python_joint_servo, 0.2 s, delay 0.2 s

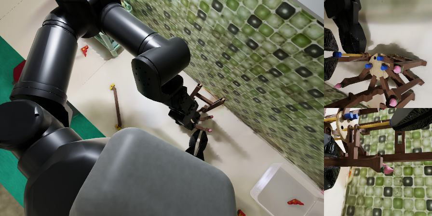R joints 143 -130 -61 -111 -23 -36 -73, 287 -80 97, 91 35 -20, 36 -93 -3, 12. L joints 102 139 102 -132 -75 -67 -28, 273 -28 205, 9 -48 -87, 99 16 1, 9. Camera 160 37 851, 11 10 -99, 67 -74 0
right.servo_j([2.499, -2.263, -1.056, -1.931, -0.403, -0.621, -1.274])
right.gripper.move(0.012)
left.servo_j([1.772, 2.431, 1.776, -2.309, -1.306, -1.175, -0.487])
left.gripper.move(0.009)

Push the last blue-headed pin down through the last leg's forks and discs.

right.servo_j([2.506, -2.255, -1.049, -1.915, -0.433, -0.601, -1.280])
right.gripper.move(0.000)
left.servo_j([1.764, 2.431, 1.798, -2.322, -1.289, -1.159, -0.493])
left.gripper.move(0.000)
